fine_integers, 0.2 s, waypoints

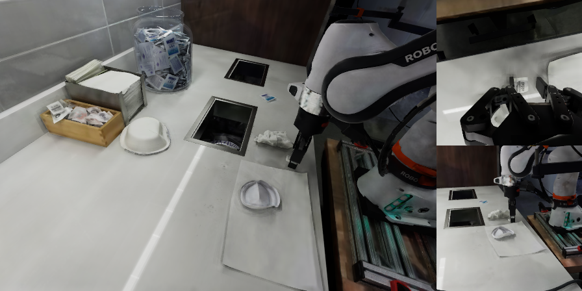R 268 36 11, -4 2 -100, 15 99 1, 46. Camera 379 516 416, 17 -73 -66, -94 -32 10
26815,3581,1143,-2292,-30932,-251,4558

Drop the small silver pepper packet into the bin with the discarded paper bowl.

26772,3753,1156,-2272,-31041,-169,4571
